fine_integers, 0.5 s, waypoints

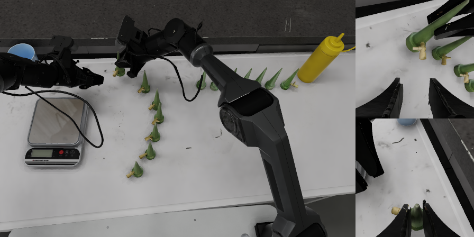R 495 77 100, 18 72 -66, 97 -23 1, 13. L 445 147 88, 33 -67 -67, -53 -72 45, 28. Camera 2 5 718, 44 -11 -89, -8 -99 9
49468,7740,9998,-19473,-15436,-8871,1290,44461,14680,8767,23441,-5507,6881,2814

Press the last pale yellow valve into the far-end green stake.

50471,3454,8475,-19058,-16300,-8274,0,43791,15985,11244,23537,-5234,7580,2881
